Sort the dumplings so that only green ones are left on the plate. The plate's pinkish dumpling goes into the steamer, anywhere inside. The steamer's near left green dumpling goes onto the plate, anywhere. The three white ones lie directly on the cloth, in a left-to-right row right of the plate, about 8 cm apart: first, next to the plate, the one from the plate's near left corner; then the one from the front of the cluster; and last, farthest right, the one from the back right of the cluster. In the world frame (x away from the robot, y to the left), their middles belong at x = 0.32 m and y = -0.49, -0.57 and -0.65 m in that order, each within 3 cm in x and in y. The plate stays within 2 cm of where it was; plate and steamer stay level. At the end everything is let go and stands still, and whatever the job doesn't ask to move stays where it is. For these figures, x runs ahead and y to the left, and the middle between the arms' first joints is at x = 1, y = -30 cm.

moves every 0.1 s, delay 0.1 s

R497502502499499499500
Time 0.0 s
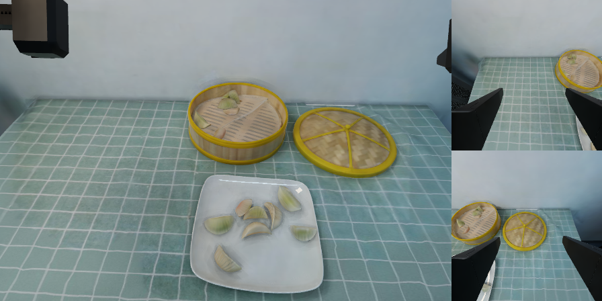C545 R586544337500564577600500501087 L438542337500565576600501499086

R487510507495494498500
R473520513490488496500
R458530517486483494500
R445540516482478491500
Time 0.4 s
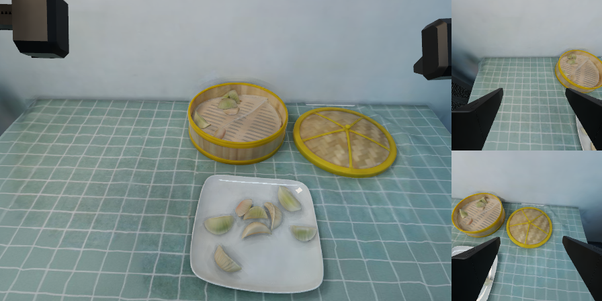C545 R579549341494571570599497512087 L438542337500565576600501499086

R435548512480474489500
R428554506479471487500
R424560497479469486500
R423561487480468486500
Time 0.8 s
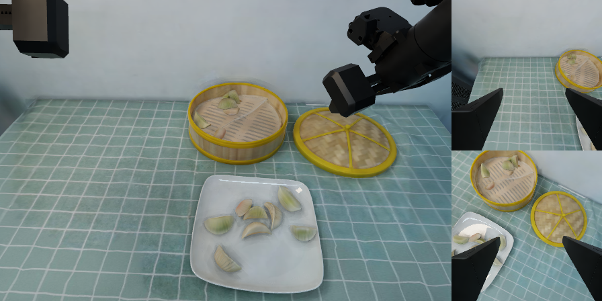C545 R552570344484589542586491550087 L438542337500565576600501499086

R427562478481469486500
R435560471482471486500
R445554468485474486500
R457545469487477489500
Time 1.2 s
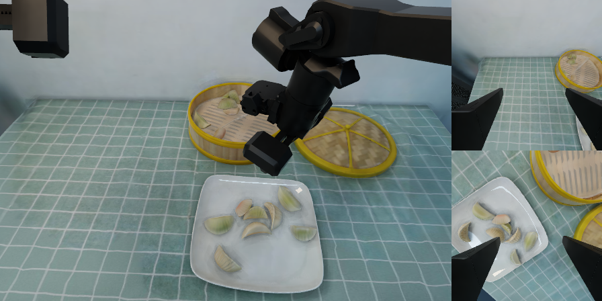C545 R524594335491599511556496582087 L438542337500565576600501499086

R470533474491483491500
R483520484495490495500
R493508494498496498500
hold
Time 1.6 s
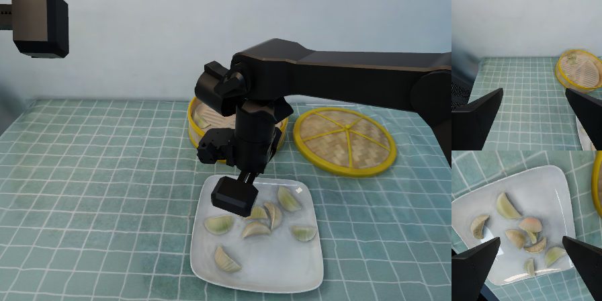C545 R513606325500600498538502593087 L438542337500565576600501499086

hold
hold
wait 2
R500506500500500500495
R499511501500501500495
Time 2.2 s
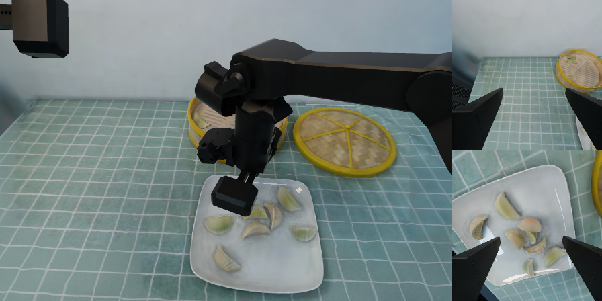C545 R513607326500600498538502592085 L438542337500565576600501499086

R499515502500501500492
R499515502500501500492
R500511501500500500492
R500511500500500500493
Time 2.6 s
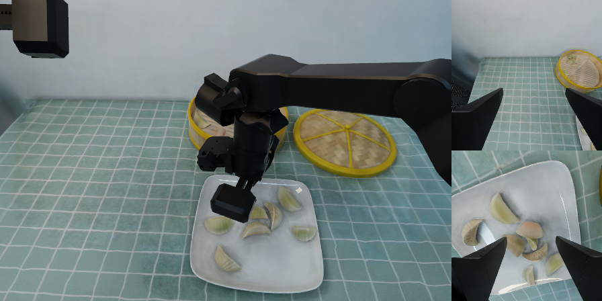C545 R513612326500600498538502592069 L438542337500565576600501499086

R500513501500500500492
R500515501500500500495
R499515500
R500515500
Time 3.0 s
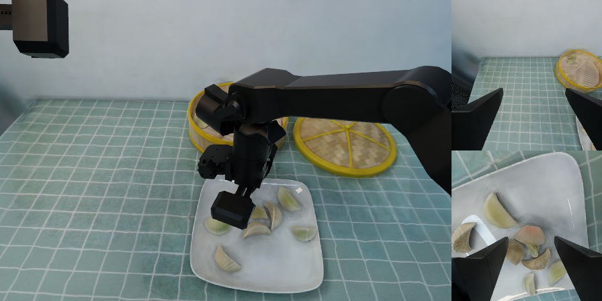C545 R513617326500600498538502592061 L438542337500565576600501499086

R500515500
R500509500
R500504500500500500495
R500500500500500500495
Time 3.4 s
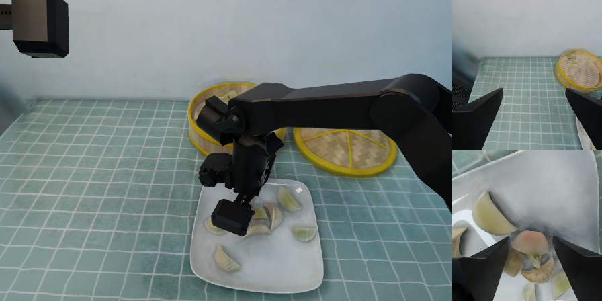C545 R513622326500600498538502592059 L438542337500565576600501499086

R500500500500501500492
R499500500500500500492
R500500500500500500492
R500500500500500500492
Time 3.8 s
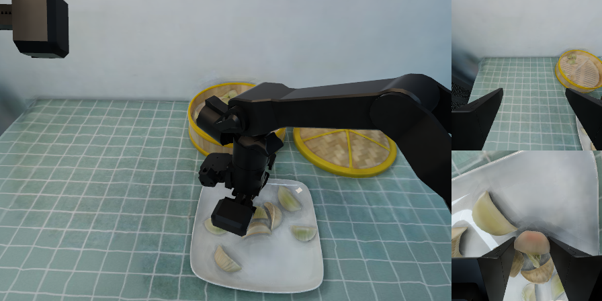C545 R513622326500600498538502592043 L438542337500565576600501499086

R500500500500500500495
R500500500500500500492
R500500500500500500495
R500500500500500500495
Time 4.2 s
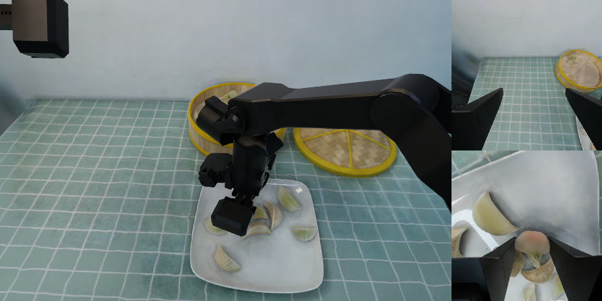C545 R513622326500600498538502592040 L438542337500565576600501499086

R500498500500500500506
R500496500
R500491500
R500486500
R500477500
